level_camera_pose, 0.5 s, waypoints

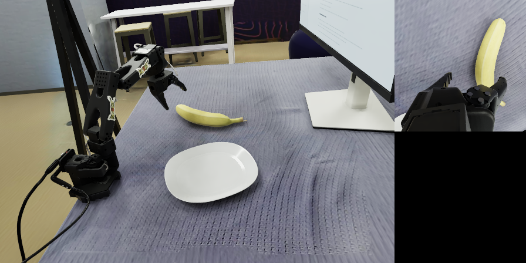R -110 323 746, 9 99 13, 68 -16 71, 68. Camera 409, -6 49 87, 99 11 0
R472581436509599513568484571068

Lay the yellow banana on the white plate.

R484584438517597520562474574068
